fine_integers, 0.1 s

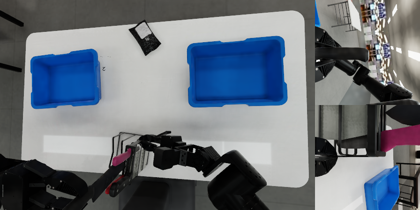R 347 -42 101, 8 87 -48, 100 -9 0, 2. L 287 -2 407, -11 -99 0, -98 11 -14, 26. Camera 450 -200 702, 4 18 -98, 1 -98 -18
34663,-4207,10059,-16536,-15077,-9765,215,28719,-231,40724,10493,-13563,12283,2638

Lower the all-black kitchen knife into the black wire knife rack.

34679,-4182,10055,-16535,-15077,-9773,0,28774,-4,40305,10530,-13564,12278,0
